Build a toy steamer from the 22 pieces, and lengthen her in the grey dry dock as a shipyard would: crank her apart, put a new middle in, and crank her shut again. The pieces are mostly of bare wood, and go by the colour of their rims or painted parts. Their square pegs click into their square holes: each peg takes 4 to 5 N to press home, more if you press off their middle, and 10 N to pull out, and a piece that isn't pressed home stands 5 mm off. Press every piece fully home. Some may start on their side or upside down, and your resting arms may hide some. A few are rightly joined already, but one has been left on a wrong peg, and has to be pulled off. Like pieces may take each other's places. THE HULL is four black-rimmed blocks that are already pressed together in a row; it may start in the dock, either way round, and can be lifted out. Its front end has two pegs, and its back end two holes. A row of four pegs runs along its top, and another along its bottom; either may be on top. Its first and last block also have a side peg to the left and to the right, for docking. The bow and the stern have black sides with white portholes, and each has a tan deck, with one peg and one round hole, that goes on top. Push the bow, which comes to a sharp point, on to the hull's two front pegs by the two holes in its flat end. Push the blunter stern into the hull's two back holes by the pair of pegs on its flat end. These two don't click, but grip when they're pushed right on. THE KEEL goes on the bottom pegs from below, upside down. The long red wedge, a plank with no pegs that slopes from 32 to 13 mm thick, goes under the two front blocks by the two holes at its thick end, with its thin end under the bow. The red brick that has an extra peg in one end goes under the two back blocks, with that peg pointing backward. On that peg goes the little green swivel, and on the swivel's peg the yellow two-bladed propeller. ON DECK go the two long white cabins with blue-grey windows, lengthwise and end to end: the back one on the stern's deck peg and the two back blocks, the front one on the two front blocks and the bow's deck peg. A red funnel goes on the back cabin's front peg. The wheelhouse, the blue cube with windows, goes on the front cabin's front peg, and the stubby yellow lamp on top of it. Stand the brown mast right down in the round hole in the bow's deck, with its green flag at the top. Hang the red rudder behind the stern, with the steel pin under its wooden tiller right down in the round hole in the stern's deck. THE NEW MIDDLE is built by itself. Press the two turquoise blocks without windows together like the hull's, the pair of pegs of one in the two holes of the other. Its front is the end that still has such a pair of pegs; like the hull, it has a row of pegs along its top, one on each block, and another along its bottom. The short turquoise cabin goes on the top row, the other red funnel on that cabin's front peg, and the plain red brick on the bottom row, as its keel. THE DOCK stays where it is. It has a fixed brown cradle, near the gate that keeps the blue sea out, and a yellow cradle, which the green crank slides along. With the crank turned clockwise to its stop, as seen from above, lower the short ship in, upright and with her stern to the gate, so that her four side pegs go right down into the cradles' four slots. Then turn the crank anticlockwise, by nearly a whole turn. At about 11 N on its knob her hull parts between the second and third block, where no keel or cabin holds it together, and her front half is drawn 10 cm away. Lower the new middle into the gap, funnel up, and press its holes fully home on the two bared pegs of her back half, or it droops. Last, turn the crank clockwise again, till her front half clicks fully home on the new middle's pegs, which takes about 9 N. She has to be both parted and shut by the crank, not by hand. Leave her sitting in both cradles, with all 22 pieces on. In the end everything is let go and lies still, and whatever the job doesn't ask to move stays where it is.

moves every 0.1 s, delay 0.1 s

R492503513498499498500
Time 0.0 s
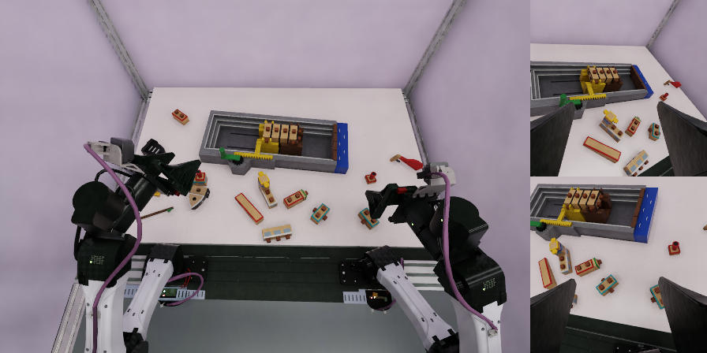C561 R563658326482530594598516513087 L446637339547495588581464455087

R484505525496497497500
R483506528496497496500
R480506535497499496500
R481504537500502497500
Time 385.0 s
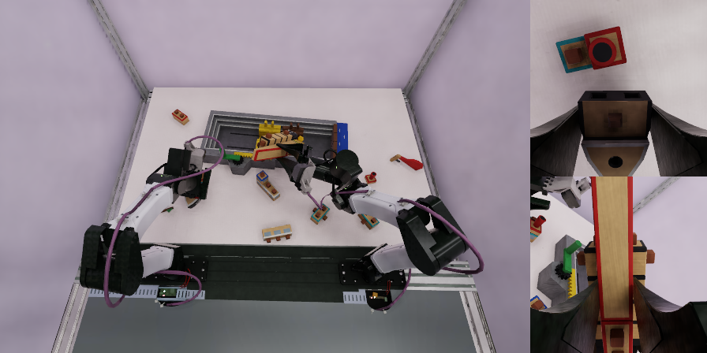C561 R497677362405485529528418550031 L433728362511584553598501478063

R494503486517495497490 L503488510505501499490
R496500488514496498490 L503488510505501498490
R499499489511497499490 L502488510505500498490
R500499490510498500490 L502488510505501498490
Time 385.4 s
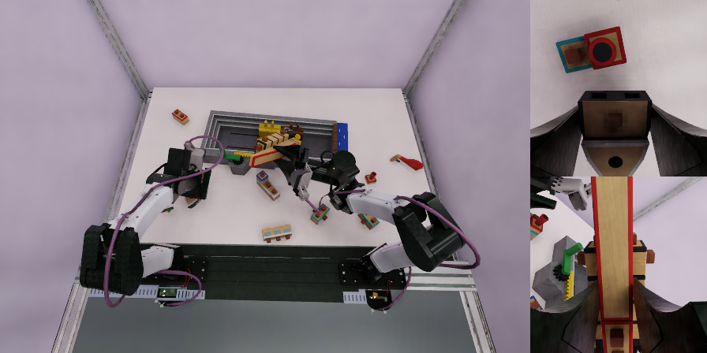C561 R496678361404486525524414545031 L433728362511584553598501478063

R500499491509498500490 L503488510505501498490
R501499491508498500490 L503488510505501498490
R500500491508498500490 L503488510505501498490
R500500491507498500490 L503488510505501498490
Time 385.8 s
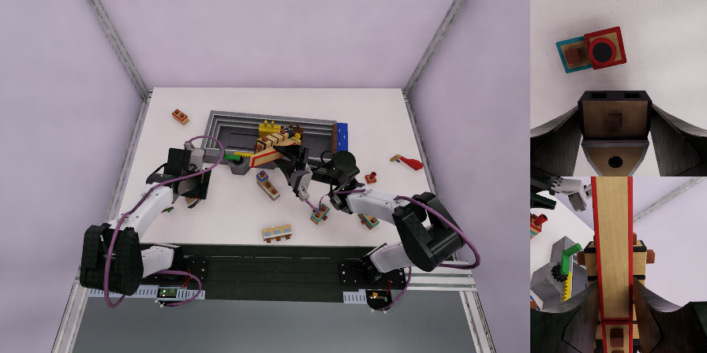C561 R496677360404486524524414544031 L433727362511584553598501478063

R501500492507499500490 L503488510505501498490
R501500492507499500490 L503488510505501498490
R501500492507499500490 L503488510505501499490
R501500492507499500490 L502489509505501499490
R501500492507499500490 L502492507504501499490
R500500492506499500490 L501495505
R500497494505499501490 L501496504
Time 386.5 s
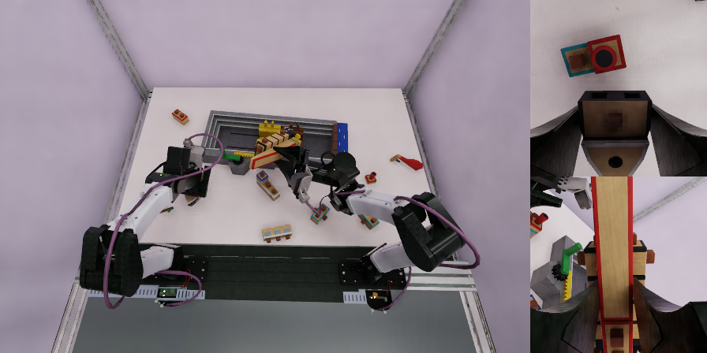C561 R496679359404486524523412542031 L433726363512583555598501478063

R500495496504499501490 L501496504
R500495498503499501490 L502496504
R500497498 L502496504
R501498498 L501496504
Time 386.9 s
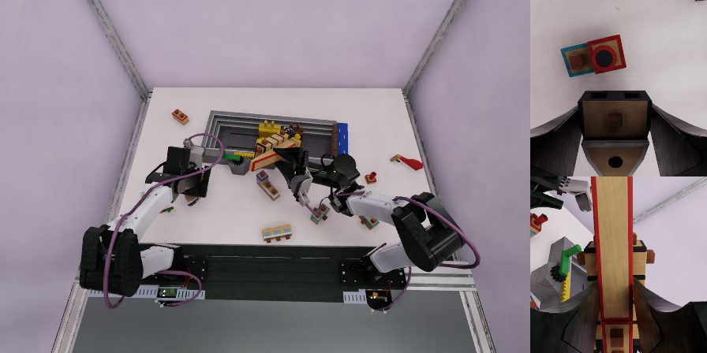C561 R496678359404485523524411540031 L433726363512583555597501478063

R501498499 L501496504
R501498499 L501496504
L501496504
L502496504
L502496504
L501497504
L501497504
L502497504
L502497504
R495502495508498498490 L501497503
R491504491515496496490 L501497503
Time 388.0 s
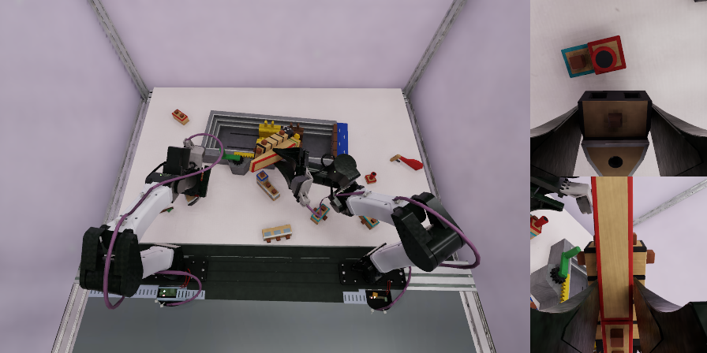C561 R495678358404484521523411538031 L433725363512583555597501477063

R487507487522494494490 L501497503
R484510485524492493490 L501497503
R484513484525491492490 L501497503
R485514483526491493490 L501498503
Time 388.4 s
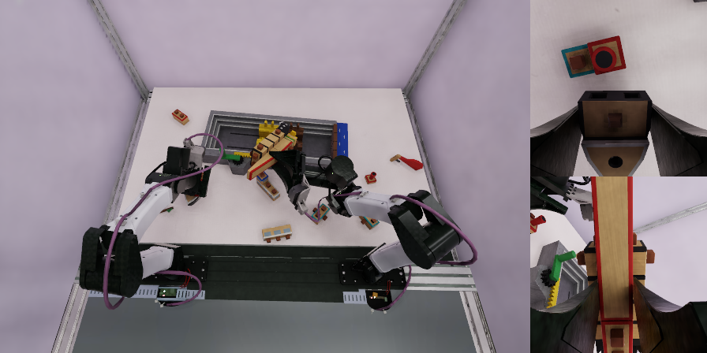C561 R492679354402486512517403520031 L433725363512582556597501477063

R486513483527491494490 L501498503
R487513482526491494490 L501499502
R489512483523492495490
R490511484521493495490
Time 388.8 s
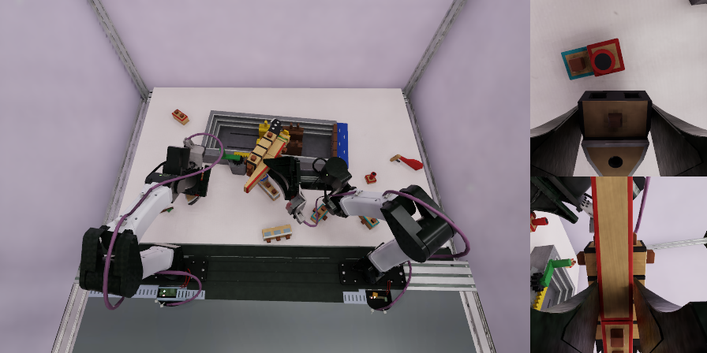C561 R489681349401489500511401496031 L434725364513582556597501477063

R492512488515494496490
R493514492510495496490
R495515496504497496490
R496513499500498496490
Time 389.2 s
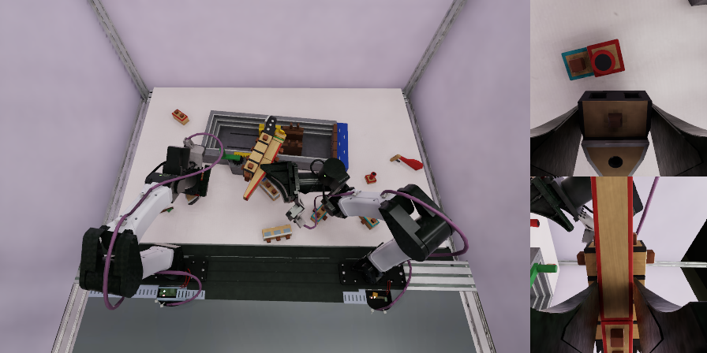C561 R488682346401490494511402481031 L434725364513582556597501477063

R497511499498499497490
R497511500497499497490
R497511501497500497490
R497511501496500497490
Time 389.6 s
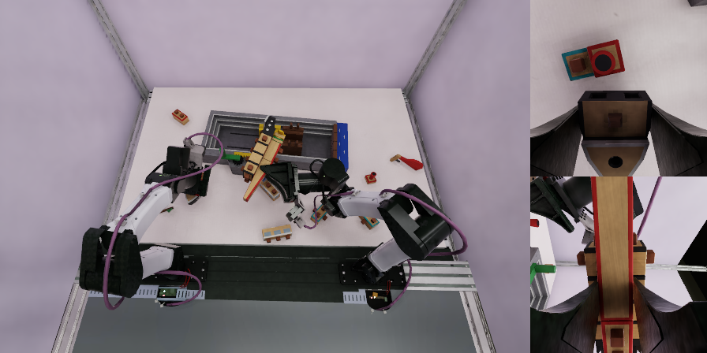C561 R488682346401490493511403479031 L434725364513582557597501477063

R497511501496500497490
R497512501496500497490
R497512501496500497490 L502494499500500497490
R497512501496500497490 L503489497501500495490
R497511501496500497490 L508476494502502488490
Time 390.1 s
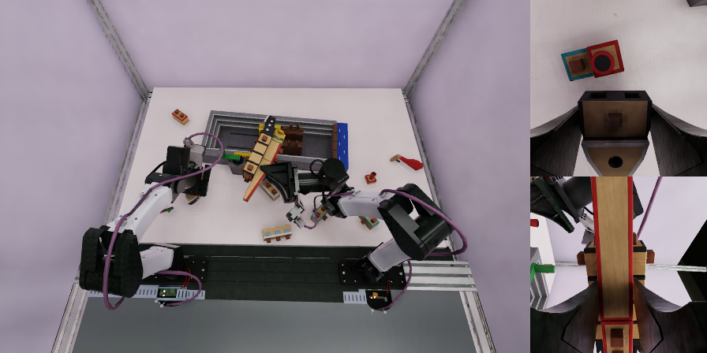C561 R488682346401490493511403479031 L434724365514581557597500476063

R497511501496500497490 L511467488502503483490
R498511501496500497490 L515462483501504477490
R498511502496500497490 L519462480499506474490
R498511502496500497490 L523467476495508472490
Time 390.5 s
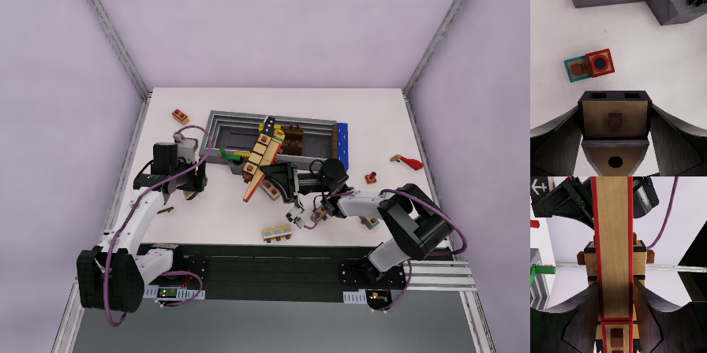C561 R488682346401490493511403479031 L436710364528572564596485474063

R498511502496500497490 L525471474492510470490
R498510502496500497490 L528476473490511470490
R498510501497500497490 L529478472489511469490
R498509501497500497490 L530479471488512469490
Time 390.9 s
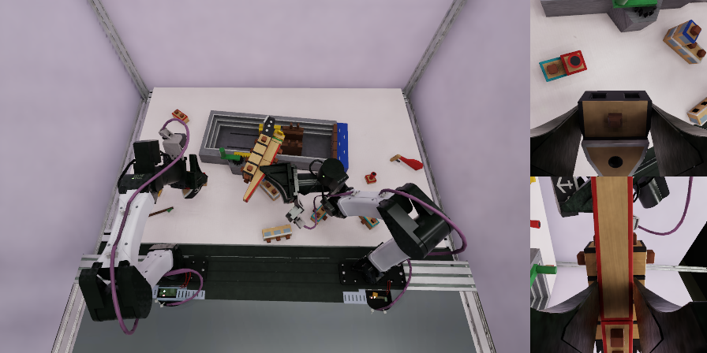C561 R488683346401491493511403480031 L440701360549564560587462469063

R499508501497500497490 L530478471487512468490
R498507501497500498490 L530477472487512468490
R499507501497500498490 L530477472486512468490
R499506501498500498490 L529477471486512467490
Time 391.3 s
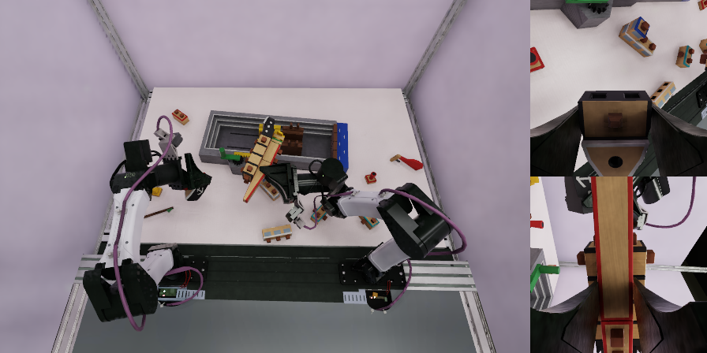C561 R487683346401491493510402480031 L447695355568552551572440466063

R499506501498500498490 L528475471486511467490
R499506501498500498490 L528473472486511466490
R499506501497500498490 L527473471485511466490
R499506501497500498490 L527476470484512466490
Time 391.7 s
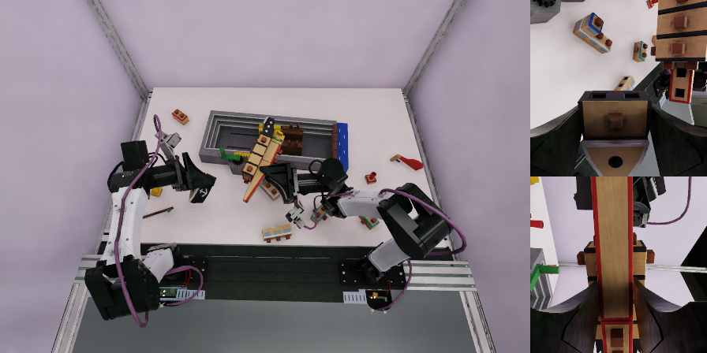C561 R487684346401492493510402480031 L453687350584536542551422465063

R499505501 L526480469483512467490
R499504501 L526487469483511469490
R499504501 L525490470483511472490
R499503501 L525495472484511476490
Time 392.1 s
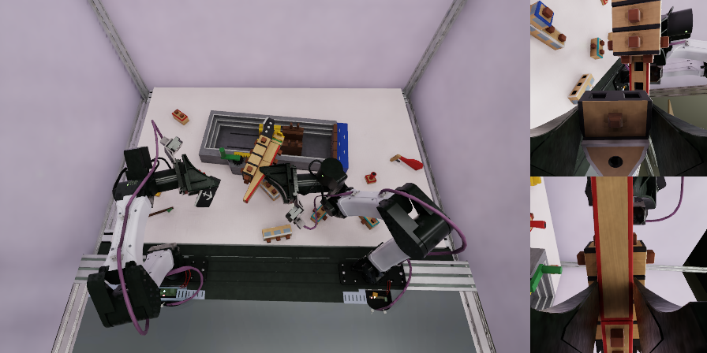C561 R487684346401492493509402481031 L460684343593517534527408472063

R499503501 L523498477484511480490
R499503501 L522499486486509486490
R499503501 L522500491488507490490
R499503501 L516498496492504493490
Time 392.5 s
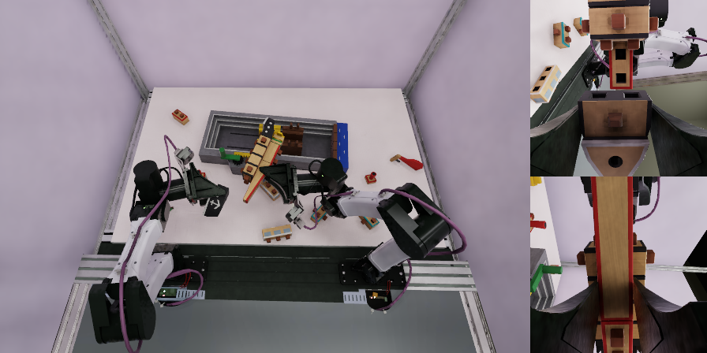C561 R487684346401492493509402481031 L467683336597505522510403479063

R499503501 L513502503493500496490
R499503501 L511506508493497498490
R499503501 L512508508493497499490
R499503501 L512510508493497499490
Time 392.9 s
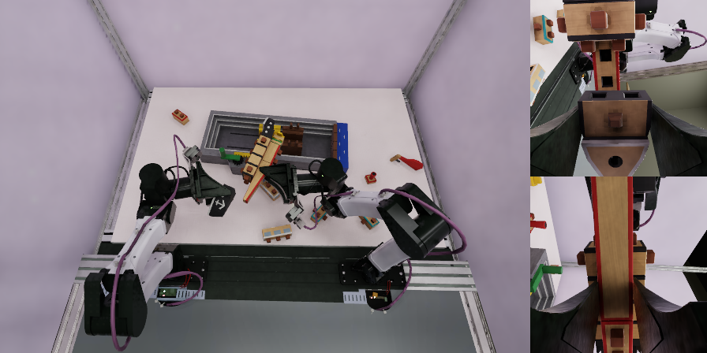C561 R487684346401492493509402481031 L471682336598502518506402480063

R499502501 L510510509494496500490
L509509509494496500490
L509509509494496500490
L507509509495496500490
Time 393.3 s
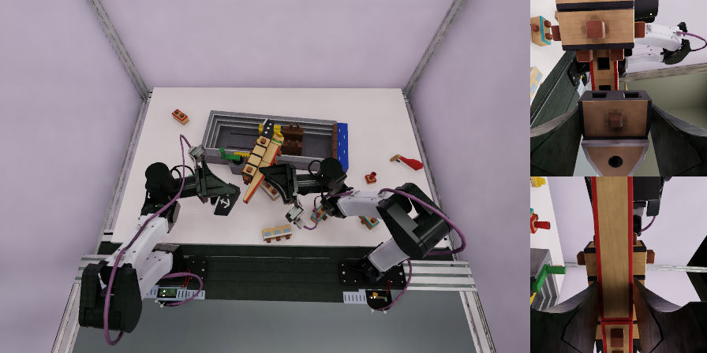C561 R487685346400493493508402483031 L474682337598502518506402481063

R500498500 L506508508495496500490
L504507507496496500490
R500498500 L503507506495497500490
L502507505495497500490
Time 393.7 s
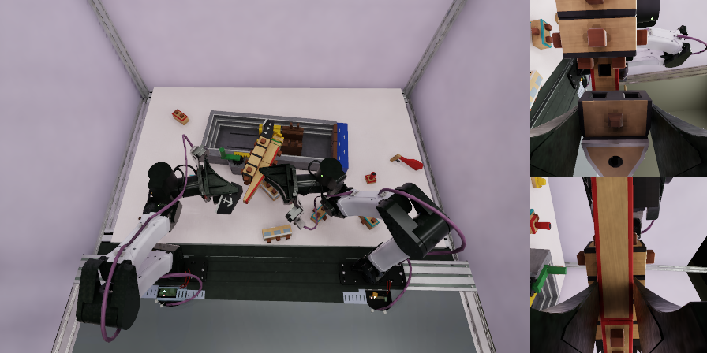C561 R487685346400493493508402483031 L475682338598502519506402481063

R500498500 L502508505495497500490
R500498500 L502508504495497501490
R500498501 L502508504495498501490
R500498501 L501508503495498501490
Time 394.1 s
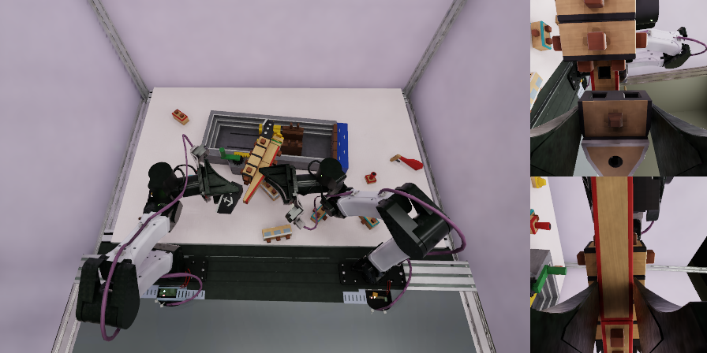C561 R487685346400493493508402483031 L475682338598502520505402481063

R500498501 L501508503495498501490
R500498501 L501508503495498501490
R500498501 L501508503495498501490
R500498501 L501508503495498501490
R500498501 L501508503495498501490
R500498500 L501508503496498501490
R500498501 L501507503496498500490
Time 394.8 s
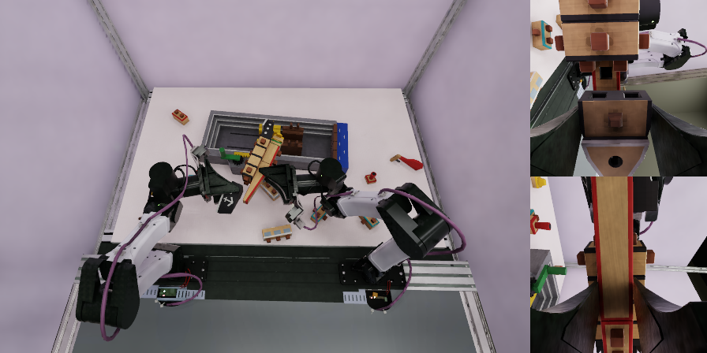C561 R487685346400493493508402483031 L475683339598502521506402484063

R500498501 L501506502
R500498501 L501505501
R500498500 L500504500
R500498501 L500504499
